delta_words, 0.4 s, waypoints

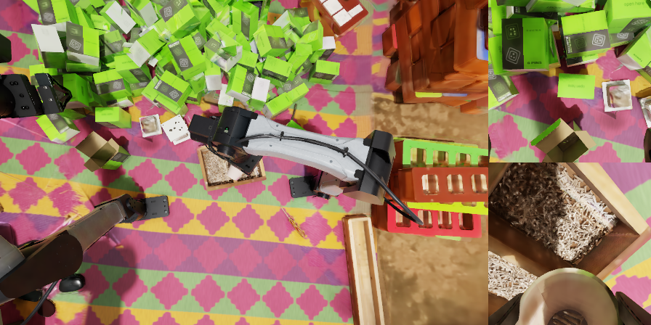R 35 601 58, 10 98 -18, 82 -19 -55, 56. L -384 428 172, -6 90 42, 99 0 14, 98. Camera 720, 7 99 9, 100 -7 0

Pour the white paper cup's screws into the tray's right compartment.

R right 9 down 5 near 10 tipnear 4 tipright 2 close 2
